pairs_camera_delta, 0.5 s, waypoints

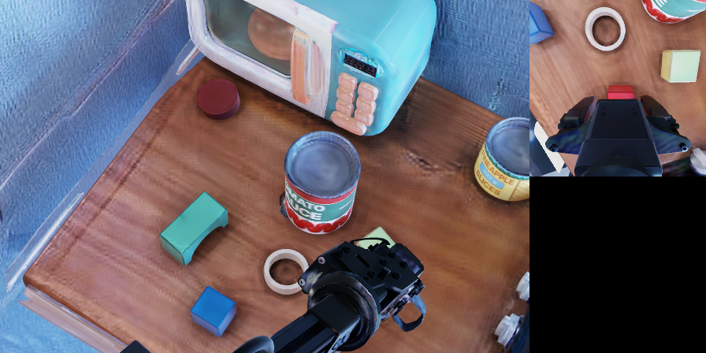R 77 130 774, -7 38 92, 81 -52 27, 50. Camera 781, 0 -45 -89

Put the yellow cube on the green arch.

position x=+17 y=-60 z=-20 rotation rx=+0.4 ry=+0.3 rz=-1.4 grip=+1
